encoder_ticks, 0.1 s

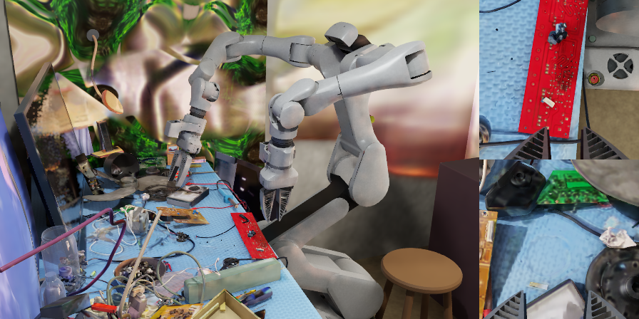R joints 27 -48 -109 -105 142 -33 -54, 573 -119 93, 36 8 -93, 21 -98 0, 51. L joints -88 76 173 -118 -27 26 -62, 395 339 131, 1 -17 -98, -100 -4 0, 27. Camera 965 1626 817, -32 -88 -34, -94 34 0
2355,1507,804,854,3660,1674,1434,51,1048,2914,4012,708,1740,2348,1338,27

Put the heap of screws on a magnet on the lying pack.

2363,1569,793,868,3672,1710,1436,53,1048,2914,4012,708,1740,2348,1338,27
